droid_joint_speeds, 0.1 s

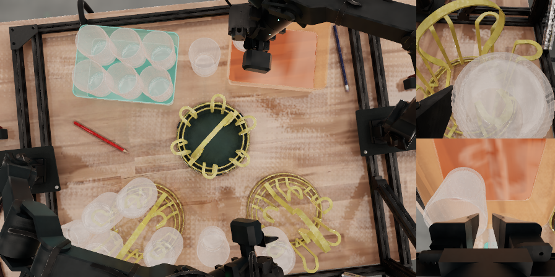R joints -40 113 85 -48 -8 -28, 259 -123 89, 6 27 -96, -98 21 0, 17. L joints -22 128 117 -30 -23 -20, -228 -106 201, 2 -79 -61, -100 -3 1, 71. Camera 0 9 799, 4 -1 -100, -11 -99 1

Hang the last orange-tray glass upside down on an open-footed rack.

[0.01, -0.01, -0.02, 0.02, 0.00, 0.01, 1.00, 0.01, 0.04, -0.02, 0.00, 0.02, 0.02, 0.28]
